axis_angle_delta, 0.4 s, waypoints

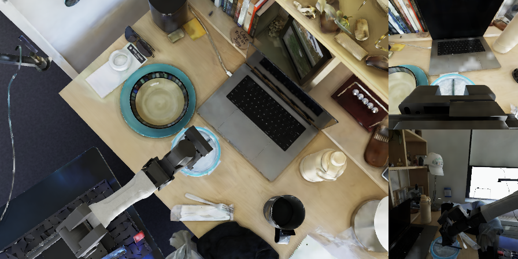R 470 25 96, 75 4 -67, 5 -100 0, 15. Camera 366 -99 1454, 10 13 -99, 80 -60 0

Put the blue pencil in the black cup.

position: 0.6 0.1 0.4; rotation: -0.06 1.00 0.01 28.2
